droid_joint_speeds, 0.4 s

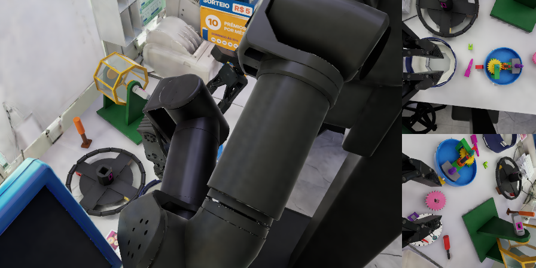R joints 1 -55 49 -117 -32 28 -3, 291 -111 50, 42 49 -77, 77 -64 1, 65. L joints -14 63 -58 -144 -27 75 -64, 232 220 133, 1 -8 -100, -100 -9 0, 28. Camera -21 596 847, 27 -58 -77, -90 -43 0

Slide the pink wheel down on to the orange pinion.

[-0.04, 0.09, 0.03, 0.09, 0.05, 0.00, 0.03, 0.36, 0.00, 0.00, 0.00, 0.00, 0.00, 0.00, 0.00, 0.72]
